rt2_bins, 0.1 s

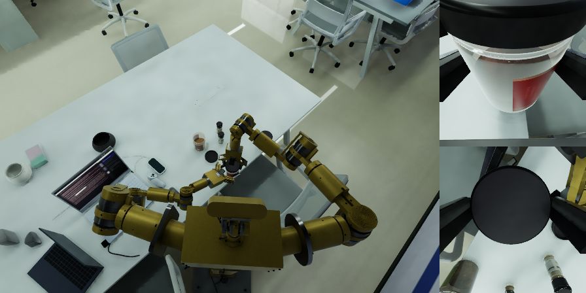R 398 -13 140, 0 -1 -100, 19 98 -1, 83. L 408 -23 82, 58 -64 -51, -73 -68 1, 83. Camera -179 43 1423, 48 2 -88, 5 -100 1

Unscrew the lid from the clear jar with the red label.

0 129 129 131 128 128 141 136 128 128 129 128 128 128 138
